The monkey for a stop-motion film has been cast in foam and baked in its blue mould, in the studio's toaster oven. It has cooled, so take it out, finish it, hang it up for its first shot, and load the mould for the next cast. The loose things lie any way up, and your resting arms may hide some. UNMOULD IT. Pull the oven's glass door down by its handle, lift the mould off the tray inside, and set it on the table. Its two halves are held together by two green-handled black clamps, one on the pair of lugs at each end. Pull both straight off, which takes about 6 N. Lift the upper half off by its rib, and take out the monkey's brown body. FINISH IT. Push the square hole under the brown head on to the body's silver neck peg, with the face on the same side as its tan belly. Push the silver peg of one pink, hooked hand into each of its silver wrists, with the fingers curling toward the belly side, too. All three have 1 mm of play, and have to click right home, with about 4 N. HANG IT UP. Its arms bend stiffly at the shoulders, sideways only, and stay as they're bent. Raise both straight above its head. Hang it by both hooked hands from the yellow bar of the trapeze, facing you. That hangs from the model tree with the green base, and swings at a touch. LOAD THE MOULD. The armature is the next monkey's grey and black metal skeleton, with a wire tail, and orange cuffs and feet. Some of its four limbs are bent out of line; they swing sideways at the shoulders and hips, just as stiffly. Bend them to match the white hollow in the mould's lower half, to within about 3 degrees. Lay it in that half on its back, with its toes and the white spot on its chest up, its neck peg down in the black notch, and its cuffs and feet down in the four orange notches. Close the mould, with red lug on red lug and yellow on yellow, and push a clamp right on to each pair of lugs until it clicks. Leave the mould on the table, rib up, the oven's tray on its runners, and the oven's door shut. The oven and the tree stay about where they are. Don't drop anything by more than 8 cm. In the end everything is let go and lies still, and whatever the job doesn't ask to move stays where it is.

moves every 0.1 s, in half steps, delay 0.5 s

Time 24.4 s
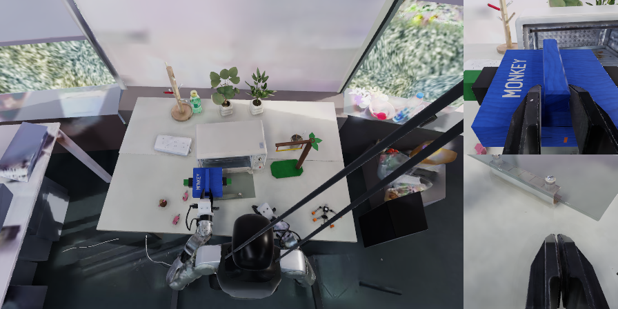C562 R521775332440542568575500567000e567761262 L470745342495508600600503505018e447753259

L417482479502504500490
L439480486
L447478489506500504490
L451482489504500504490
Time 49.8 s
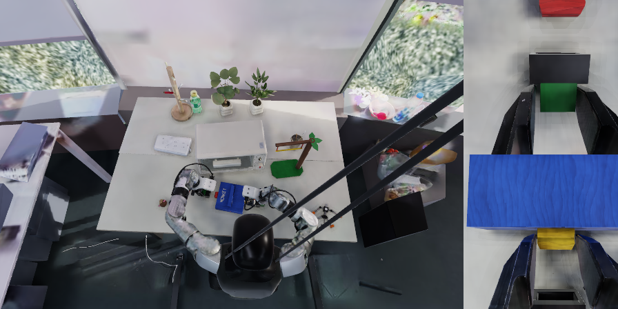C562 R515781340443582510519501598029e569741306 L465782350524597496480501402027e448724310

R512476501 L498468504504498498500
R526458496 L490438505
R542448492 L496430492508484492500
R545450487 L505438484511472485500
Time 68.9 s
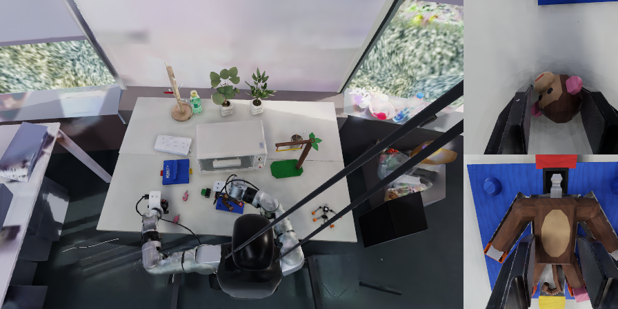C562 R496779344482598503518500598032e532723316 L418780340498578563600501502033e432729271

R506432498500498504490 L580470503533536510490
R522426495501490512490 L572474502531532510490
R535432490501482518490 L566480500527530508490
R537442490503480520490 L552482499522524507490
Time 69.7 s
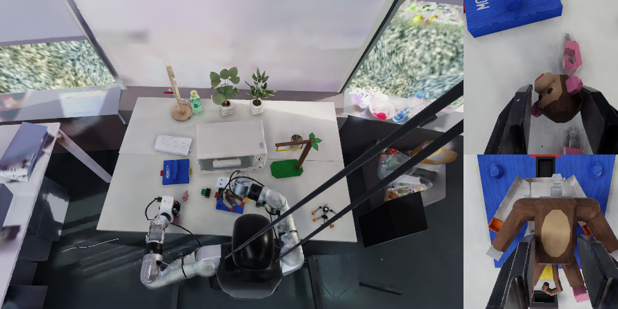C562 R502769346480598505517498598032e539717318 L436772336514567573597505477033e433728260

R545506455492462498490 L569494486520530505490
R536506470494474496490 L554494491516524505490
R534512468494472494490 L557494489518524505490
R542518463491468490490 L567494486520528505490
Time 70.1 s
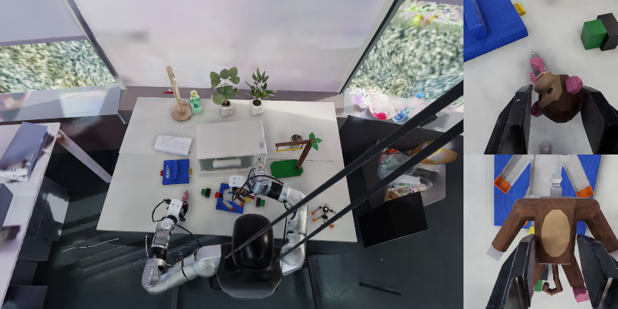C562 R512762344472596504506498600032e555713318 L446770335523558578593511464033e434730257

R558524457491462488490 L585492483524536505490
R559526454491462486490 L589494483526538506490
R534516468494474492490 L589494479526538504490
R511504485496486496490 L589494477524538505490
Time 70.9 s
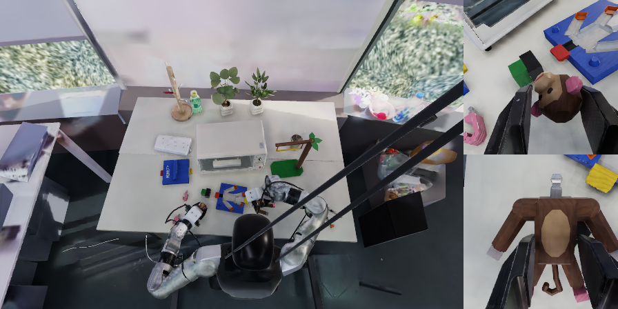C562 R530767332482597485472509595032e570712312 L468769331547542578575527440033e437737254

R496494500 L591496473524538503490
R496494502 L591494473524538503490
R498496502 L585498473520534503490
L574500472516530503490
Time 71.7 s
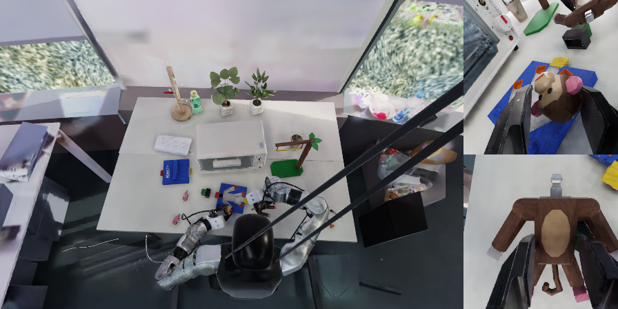C562 R531768331484597483468511594032e571712312 L497767326575524562544552426033e440746261

L535496484508514500490
L531496484506512500490
L527496484506512500490
L527496486506512498490
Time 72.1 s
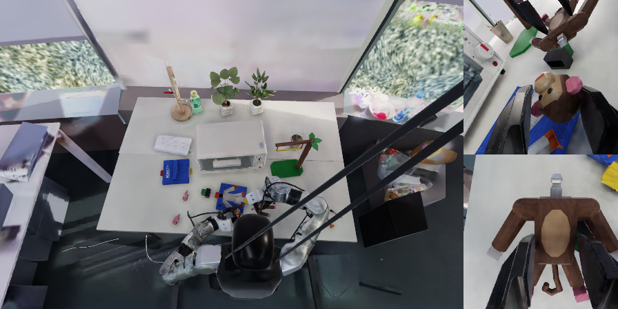C562 R531768331483597483467511594032e571712312 L506767324582522554533558426033e442750265

L527496486504512498490
L527494484504512498490
L519494487502508498490
L515494489502506498490
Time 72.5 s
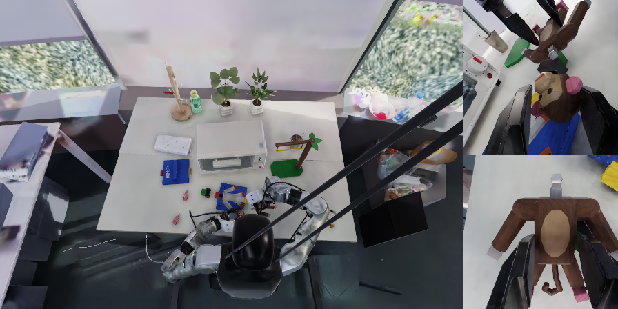C562 R531768331483597483468511594032e571712312 L510767323584521549528562426033e443751267

L511494489
L511494489
L509494489
L509494489
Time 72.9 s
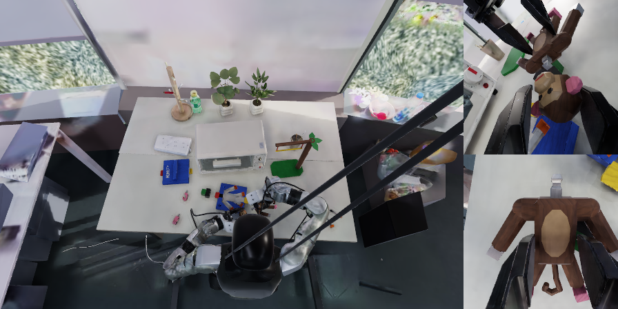C562 R531768331483597483468511594032e571712312 L513767322587520546524564427033e444753268

L508494492
L506496496
L504498498
hold
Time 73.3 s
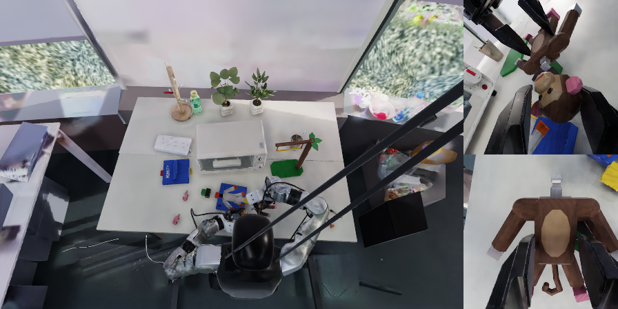C562 R531768331483597483468511594032e571712312 L513767322587520545523564427033e444753269

hold
hold
L502496508
L505494516502498500490
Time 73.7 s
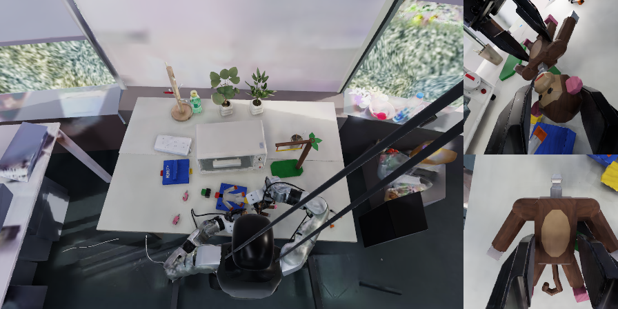C562 R531768331483597483468511594032e571712312 L514767321588519544523564427033e444753269

L507494518
L505496516
L505498516
L507498514500500498490
L511500511
L506502506
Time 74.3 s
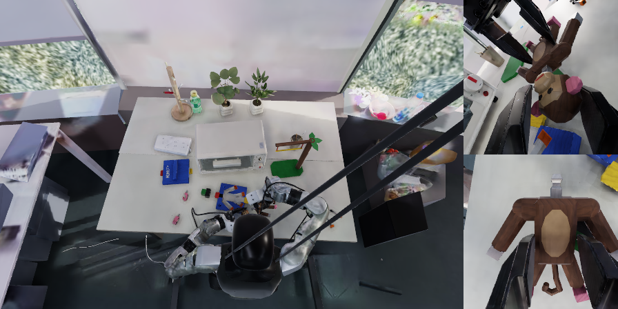C562 R531768331483597483468511594032e571712312 L515766322588518544523565428033e445754270

L502502504
L498504502
L498502502
hold
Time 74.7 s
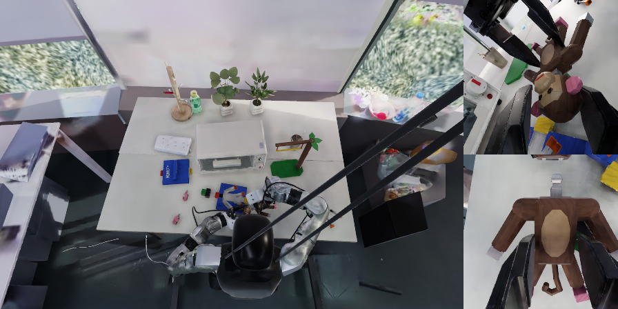C562 R531768331483597483468511594032e571712312 L517765325588518545523566428033e446755272

hold
L502502504
L504504506500498500490
L510504507
L516502507
L516502507
L516502507
L512502505
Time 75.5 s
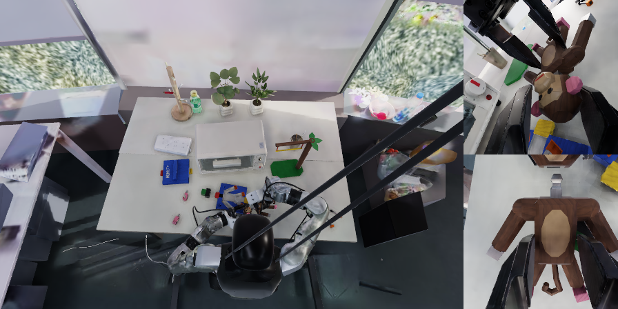C562 R531768331483597483468511594032e571712312 L517765325588517545524565428033e447755273

L514502505
R496500498 L516502503
R496500498 L514502503
L508502502
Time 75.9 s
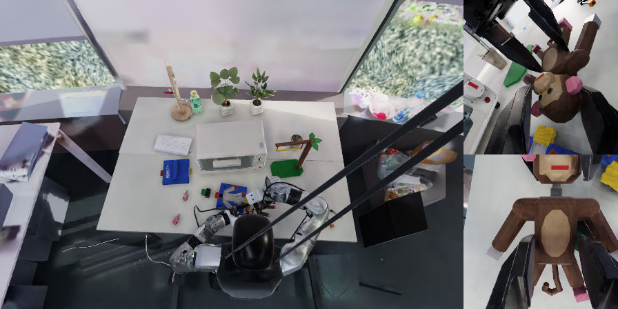C562 R531768331483597483468511594032e571712312 L520765326588517545524565428033e449757274

L506500500
R496498498 L504500498
R496498498 L504500498
L504500498
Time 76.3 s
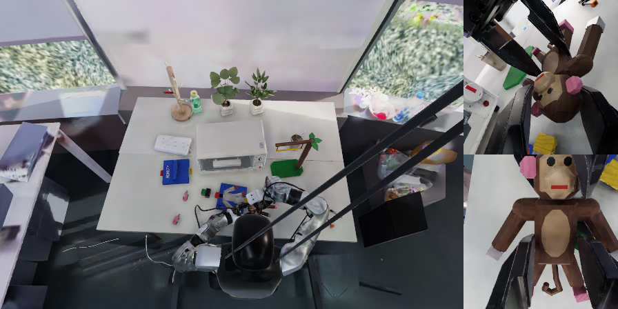C562 R531768331484597483468511594032e571712312 L522765327587517545525565428033e450758276

L504500498
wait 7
L502500498500500500514
L502500498500500500513
L502500498500500498510
R508502504
R512504505
R510504503
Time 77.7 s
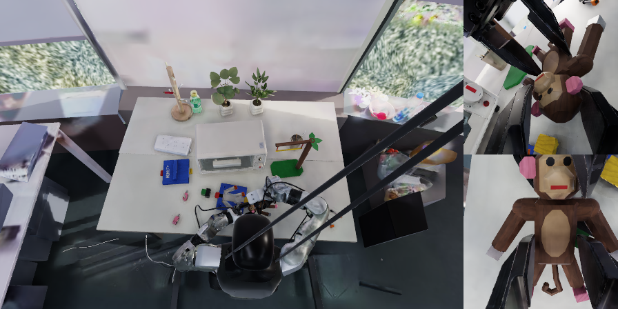C562 R532768331484597484469511594032e571712312 L523766328587518546524565428033e451758276

R506504502 L475496491
R506504500 L453492483
R504502500 L435488478496494498500
L427486480490486495500
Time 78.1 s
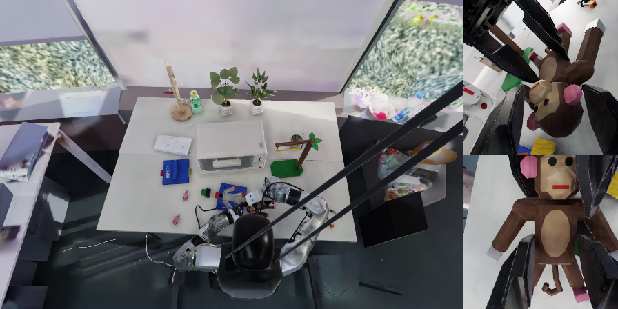C562 R530767330483597483466511593032e571712312 L523765327588517545524565428044e451758276

L445484489492488494500
L446484493490484493500
L434492494486478493500
L440496494486480495500
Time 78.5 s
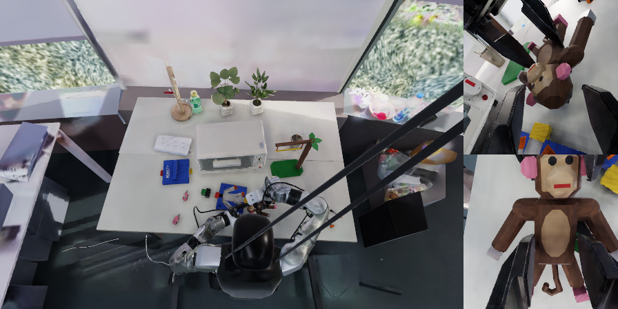C562 R530767330483597483467511594032e571712312 L519766326587519545524565428044e448757273

L438490498486478495500
L432492494484476493500
L440496496486478495500
L438494498486478495500
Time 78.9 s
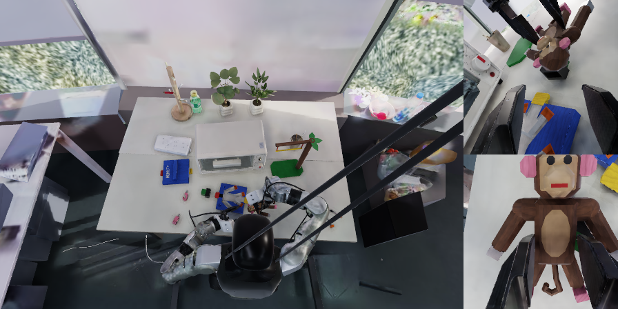C562 R531767331483597483467511594032e571712312 L508765322584521551530560426044e443750265

L426498496482474495500
L436500494484478495500
L434498496486478495500
L426500494482476495500
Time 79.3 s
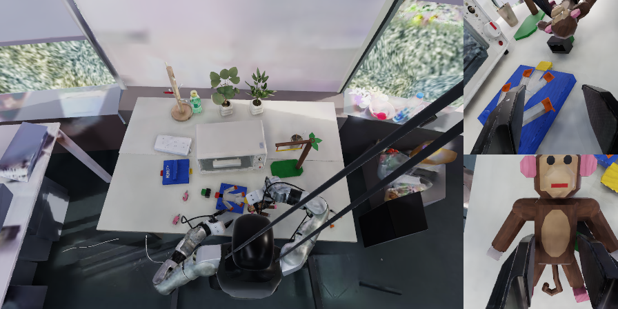C562 R531767331483597483467511594032e571712312 L495766320576526560544549424044e439742256

L434502494482480497500
L432498496484478497500
L423500493480476495500
L431502492482478497500
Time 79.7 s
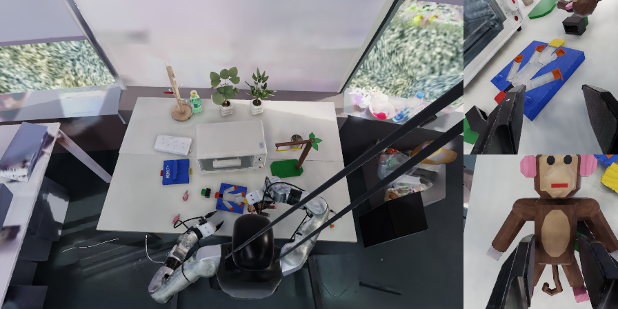C562 R531767331483597483467511594032e571712312 L486766319568530567554541426044e438736251

L430500494484478497500e505478484
L423502491482474497500e505478484
L429504492482476497500
L427504490482476497500
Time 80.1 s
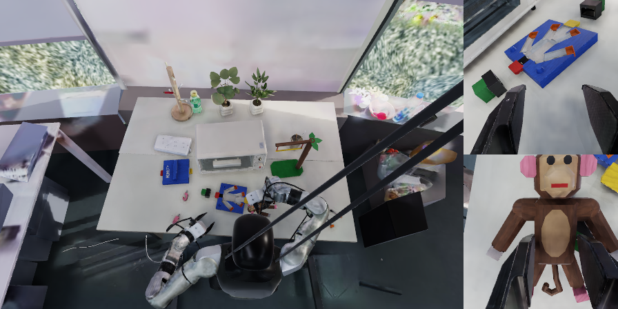C562 R531767331483597483467511594032e571712312 L473767317559536572565530431044e438730247

L419504489480474497500
L427504490482476497500
L427504492482476497500
L427504490482478497500
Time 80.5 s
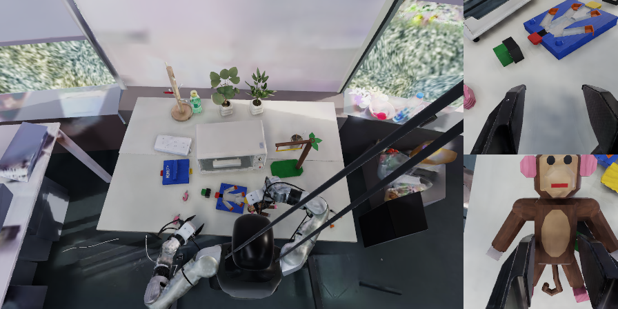C562 R531767331483597483467511594032e571712312 L462767315551543575575521437044e439725244

L427504488480478499500
L447500493488484501500
L456500495490486501500
L457500493490486501500
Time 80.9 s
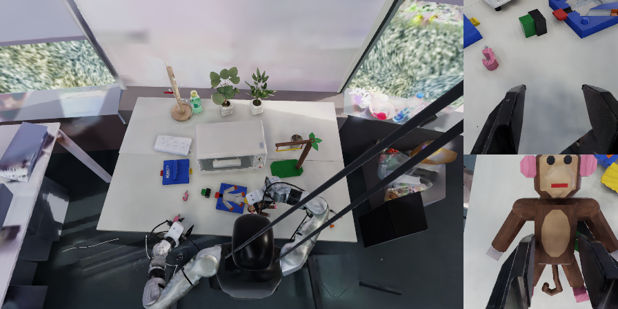C562 R531767331483597483467511594032e571712312 L451768313542550576583513446044e439722243

L457500493490486501500
L462498494492488500500
L466498494492490500500
L468500494492490500500
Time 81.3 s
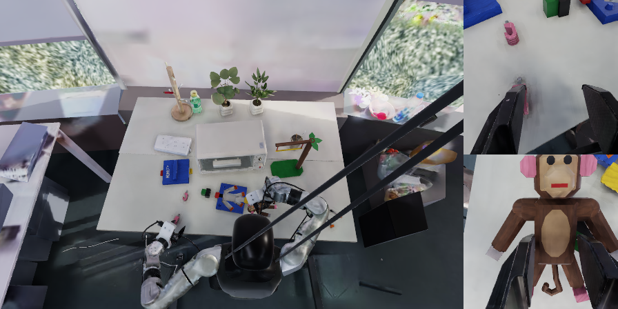C562 R531767331483597483467511594032e571712312 L442769312536556575588507453044e439719243

L468500494494490500500
L468498496494490500500
L470498496494492502500
L478496497496494502500
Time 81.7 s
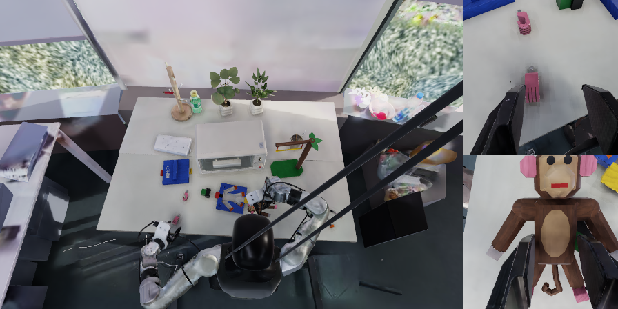C562 R531767331483597483467511594032e571712312 L438769311532559574591504458044e438718244

L482496497498494502500
L484496497
L486496497
L486498497
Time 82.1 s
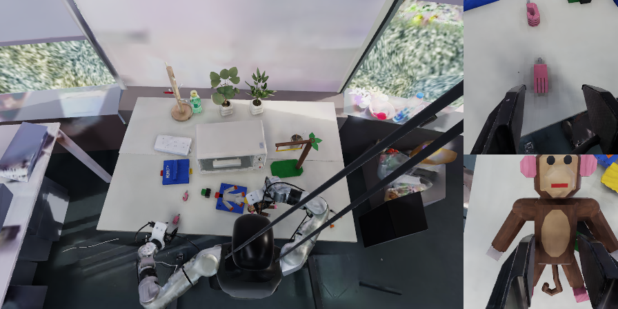C562 R531767331483597483467511594032e571712312 L435769310530561573592501461044e438718244

L486498499
L488498499
L492498498
hold
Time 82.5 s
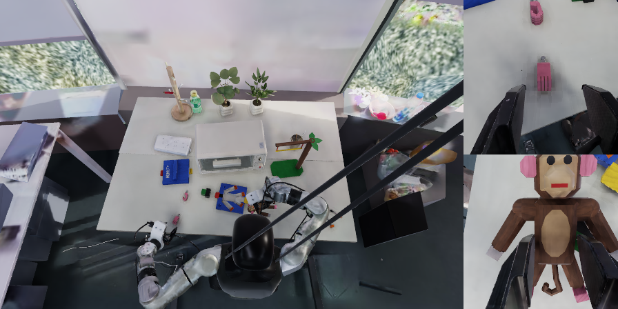C562 R531767331483597483467511594032e571712312 L434769310529562573593501462044e438717245

hold
hold
hold
R492496504497506514490 L500528504
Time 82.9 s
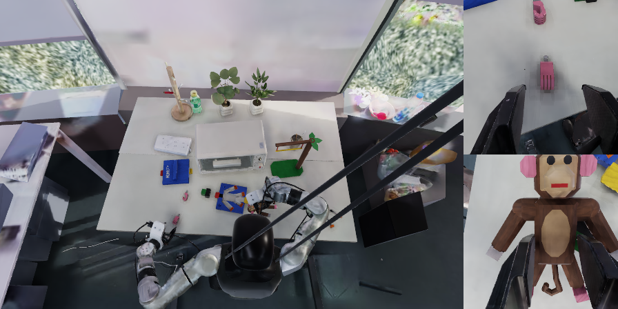C562 R531767331483597483467511594032e571712312 L433769310528562573593501463044e438717245

R485492511492510529490 L500554508
R477484515488514539490 L507566518
R473480518488514541490 L513562521494498502500
R473478518488516541490 L515548517494500502500
R473476516486516541490 L513534513
R473474516487514543490 L509522510
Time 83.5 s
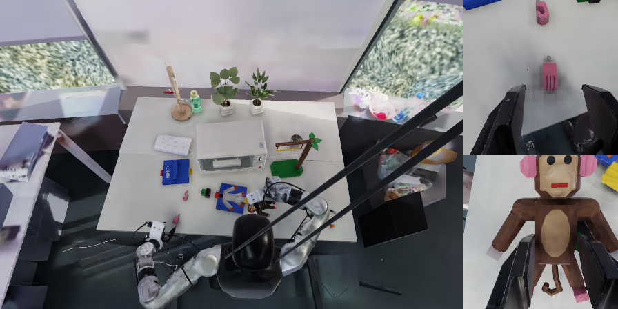C562 R531768331480596482469511594032e572712311 L432771311528561574593501464044e438719245

R473474516487514543490 L506516508
R473474518489516543490 L504510504498502502460
R473474518489516543490 L504506502498502502460
R473472518489516543490 L504504500498502502471
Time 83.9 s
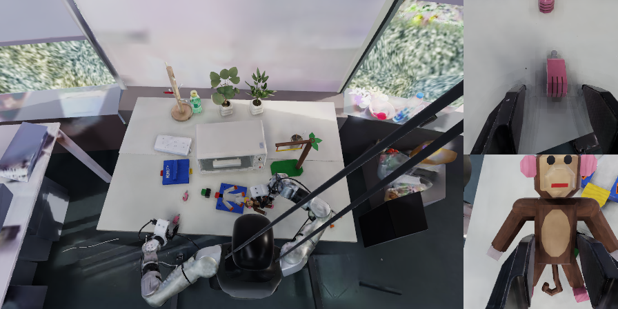C562 R527766333457588478476513596032e575717309 L433779316527561574594501465044e436726249

R471472518489514543490 L504502502500502500486
R473470518489514543490 L504502502500502500486
R473470518489514545490 L504504500498502500486
R475470518489516543490 L508474498500502498490
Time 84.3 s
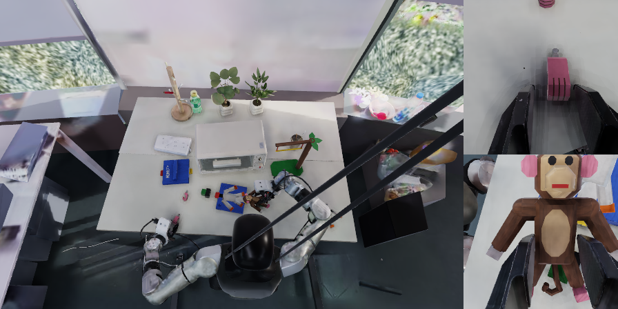C562 R524764336436573476483517597032e576721308 L434781317526562574594501466023e436728250

R475470518489516543490 L514444495
R483474513494510530490 L512444501
R485474513496510528490 L536452504511500483490
R483474513494510530490 L555468489514496473490
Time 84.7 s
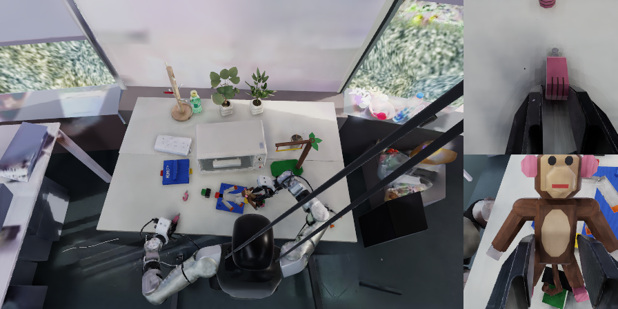C562 R521762338421557478489521597032e576726307 L434781317526562574594501466016e436728250

R483478511494510530490 L553476483512496473490
R483476513492510531490 L561480480512498471490
R485474513492512533490 L571486476510500469490
R485476511494510528490 L561490476508498471490
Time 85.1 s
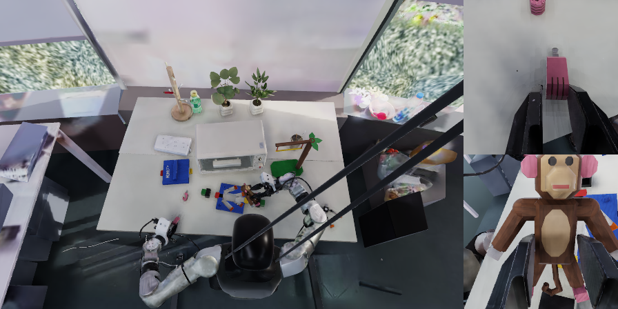C562 R517760341408536484493527596032e575731307 L436776315528563572593499464016e436721248

R487476513494510530490 L565488476508500471490
R483474515492512535490 L570490470510498469490
R487476513494510530490 L562490472508500473490e534518468
R489476513494510530490 L566490472508500471490
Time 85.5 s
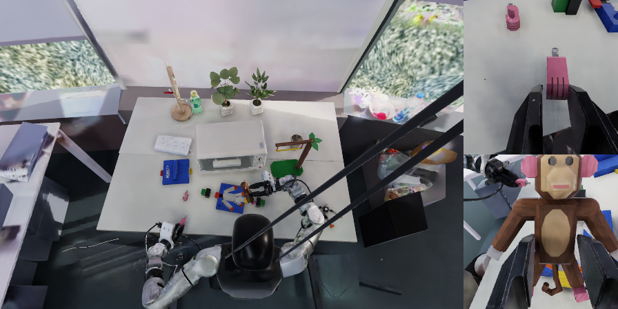C562 R515758343403520489495531595032e573735306 L445772311535554577593487466016e440722243

R487474513492512533490 L574490470508502469490
R487478511492510529490 L567492474508502473490
R487476513492512531490 L571488480508502469490
R485474515492514535490 L579484481508502463490
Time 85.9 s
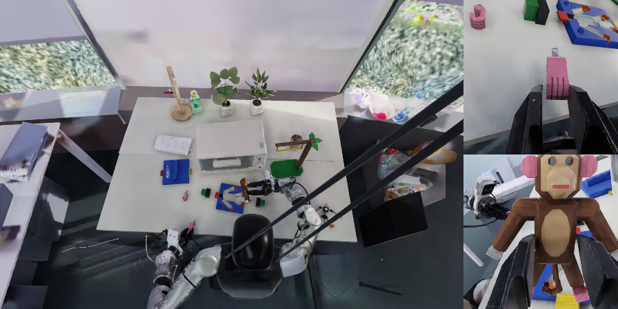C562 R512756344400506494497535594032e571739305 L454771307541544580591474467016e443723238

R489478511494510528490 L561484488506502472490
R491476513494510528490 L562480500506504470490
R487476515492512533490 L571474514506506464490
R488480509494510526490 L580468529505506458490
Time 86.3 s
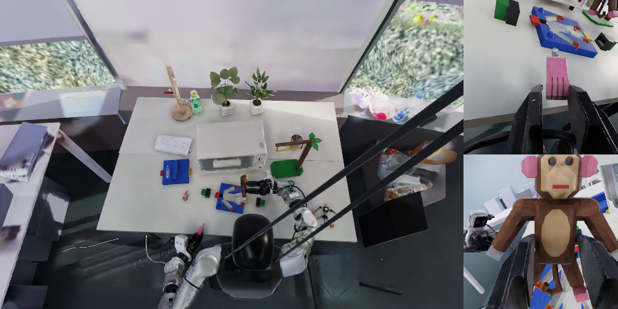C562 R510754347401488502497540591032e569743304 L466770302547532582585461466016e450727232

R496486506497506514490 L576466538501506456490
R500490502500500506490 L554474529500504466490
R496490498 L554474529498504466490
R496490496 L558470539498506464490
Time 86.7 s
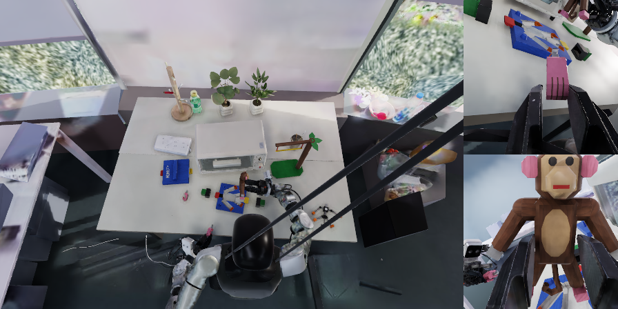C562 R508752349404472510497545589032e566746303 L476768301553521582577448464016e454730231

R494486496502498504490 L552470533500506468490
R496488496 L552470531498506466490
R498494500 L558468537500506462490
L552468531500506468490
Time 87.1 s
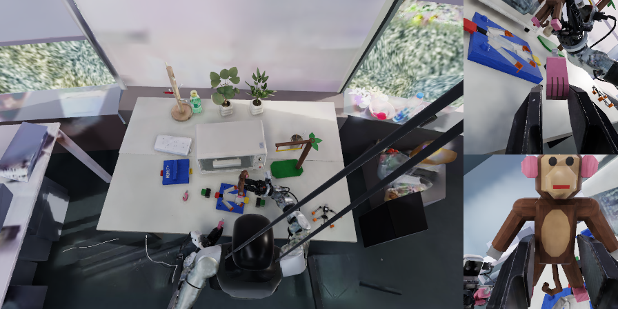C562 R507751350407466515498547588032e564748303 L486764307559509581565436460016e454737234

L550472527498506468490
L550474527498508468490
L552472529500508468490
L537480516499506478490
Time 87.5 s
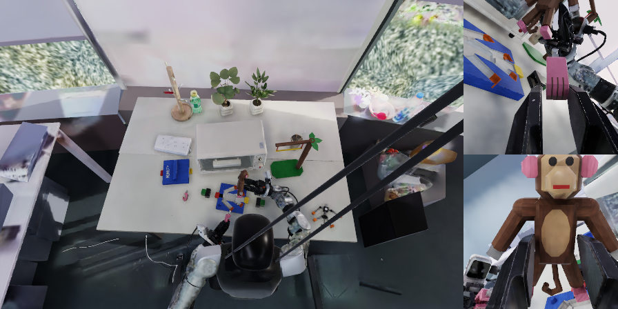C562 R507750350408465515496547588032e564748303 L494760315562498579551425458016e454745239

L531484510499506482490
L531480510501506482490
L531478512501506480490
L529480508501504482490
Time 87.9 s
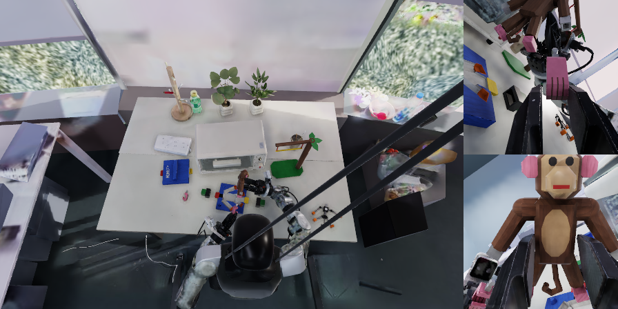C562 R507750350408464515496547588032e564748303 L501757321562488577539419456016e457753245

L526482506501506484490
L524480505501506486490
L524480505501506486490
L524480505501504486490
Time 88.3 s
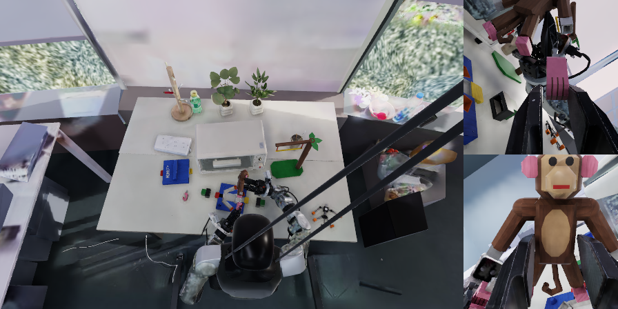C562 R507750350408465515496547588032e564748303 L506755325562482577530415456016e460757249

L522480505501504488490
L518482499501504490490
L514484495502504492490
L514484495504504492490
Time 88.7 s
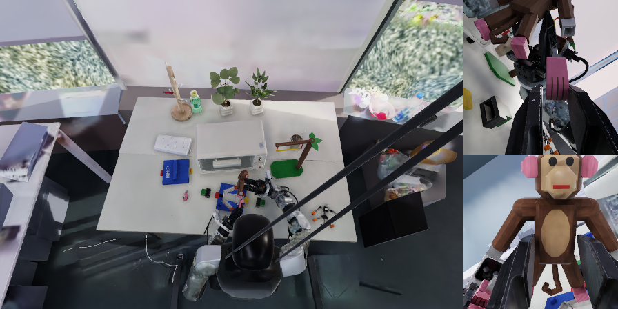C562 R507750350408465515496547588032e564748303 L508755327562479576525413456016e462759252

L512484495504504492490
L512484495504504492490
L510484495504504494490
L506488496
